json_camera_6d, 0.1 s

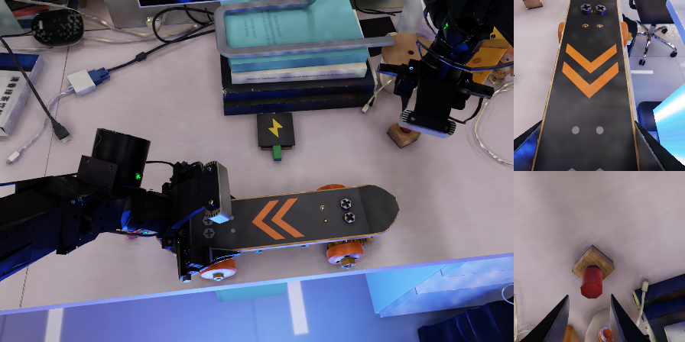R 268 -104 664, 0 48 88, -95 -28 15, 36. L -40 78 571, 81 21 55, 11 86 -50, 80. Camera 605, 0 -49 -87
{"right": {"position": [0.268, -0.104, 0.664], "rotation": [-0.318, 0.834, -0.452, -0.948, -0.281, 0.150], "gripper": 0.036}, "left": {"position": [-0.040, 0.078, 0.571], "rotation": [0.580, -0.463, -0.670, 0.115, 0.861, -0.496], "gripper": 0.080}}

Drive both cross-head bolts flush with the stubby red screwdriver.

{"right": {"position": [0.267, -0.098, 0.676], "rotation": [-0.259, 0.843, -0.471, -0.966, -0.232, 0.115], "gripper": 0.036}, "left": {"position": [-0.040, 0.078, 0.571], "rotation": [0.580, -0.464, -0.669, 0.116, 0.860, -0.496], "gripper": 0.039}}
